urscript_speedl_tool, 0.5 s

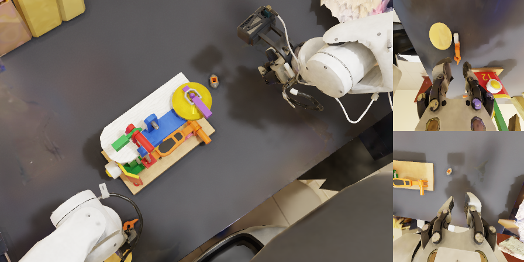R 147 824 368, -35 87 35, 71 0 70, 25. L -168 935 38, 0 100 2, -64 -2 77, 24. Camera 1001, 0 96 27, 100 0 0

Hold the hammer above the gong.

speedl(in_tool([0.000, 0.000, 0.000, 0.00, 0.00, 0.00]), a=5) # right
rq_move(200) # right
speedl(in_tool([0.001, 0.000, 0.009, 0.02, 0.00, -0.01]), a=5) # left
rq_move(201) # left
